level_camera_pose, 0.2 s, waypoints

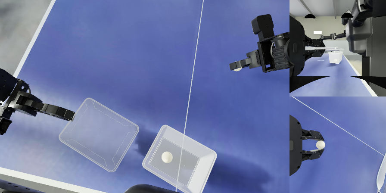R 380 687 395, -8 94 33, 97 0 23, 38. L -232 573 153, 97 0 -26, -1 100 -1, 9. Camera 752, 0 94 35, 100 0 0
R595672349492594533597500523038 L442643288597500474499600499009

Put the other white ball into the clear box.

R594671349492594534597500523032 L442643288597501474499600499000
